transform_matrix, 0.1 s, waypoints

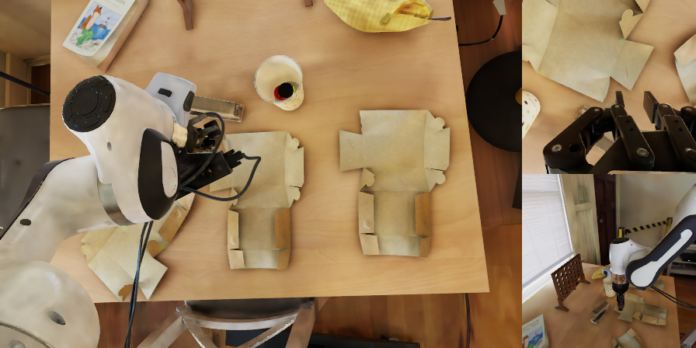R 593 102 93, 1 -1 -100, -44 90 -1, 30. Camera 459 -200 848, 12 24 -96, 2 -97 -24
matrix: -0.900 -0.437 0.006 0.593 -0.437 0.900 -0.008 0.102 -0.002 -0.009 -1.000 0.093; gripper: 0.030

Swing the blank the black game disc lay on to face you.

matrix: -0.807 -0.590 -0.004 0.567 -0.591 0.807 0.001 0.116 0.002 0.003 -1.000 0.095
